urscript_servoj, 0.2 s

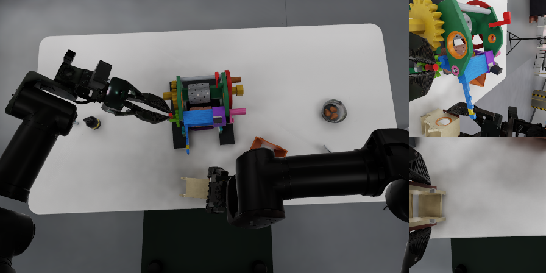R joints -77 -31 100 -121 94 -65 20, 266 -9 45, 3 26 -97, -99 10 -1, 64. L joints -54 38 -59 -59 34 -6 -83, 470 98 146, -25 -86 -45, -97 23 10, 10. Camera 284 -8 867, 17 1 -99, -3 -100 -1
servoj([-1.3434, -0.5389, 1.7416, -2.1104, 1.6424, -1.1372, 0.3574]) # right
rq_move(83) # right
servoj([-0.9387, 0.6562, -1.0340, -1.0339, 0.5911, -0.1012, -1.4534]) # left
rq_move(228) # left

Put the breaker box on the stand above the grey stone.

rq_move(117) # right
servoj([-0.8925, 0.7359, -1.0240, -1.1820, 0.6136, -0.0191, -1.3344]) # left
rq_move(255) # left
